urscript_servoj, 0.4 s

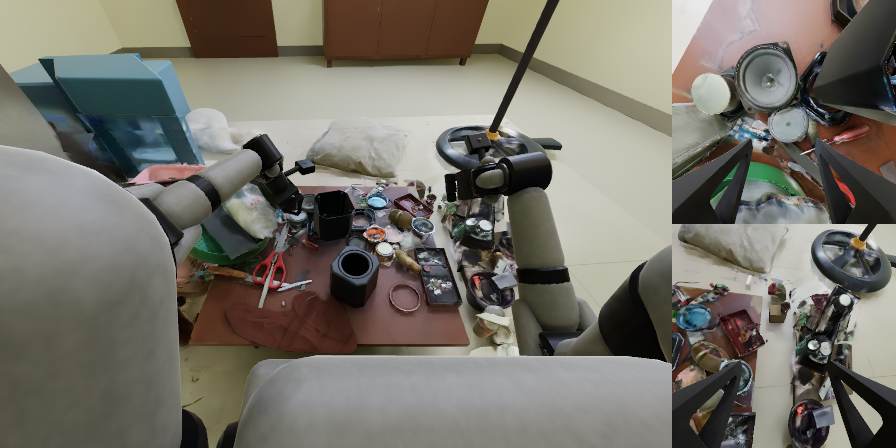R joints -4 17 6 -129 7 80 -2, 594 -276 179, 74 -11 -66, 1 -98 18, 89. L joints -44 29 -38 -76 0 52 -53, 625 189 82, 22 -23 -95, -80 -60 -4, 65. Torso joints 22. Base. Camera 66 62 578, 70 0 -72, 0 -100 1
servoj([-0.0781, 0.3041, 0.0970, -2.2453, 0.1300, 1.4049, -0.0394]) # right
rq_move(3) # right
servoj([-0.7625, 0.5035, -0.6666, -1.3239, 0.0024, 0.9149, -0.9249]) # left
rq_move(70) # left
set_torso([0.022])
set_base([0.000, 0.000, 0.0000])

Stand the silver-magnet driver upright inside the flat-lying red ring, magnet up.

servoj([-0.7819, 0.4734, -0.6818, -1.2745, -0.0277, 0.8880, -0.9607]) # left
rq_move(68) # left
set_base([0.000, 0.000, 0.0001])
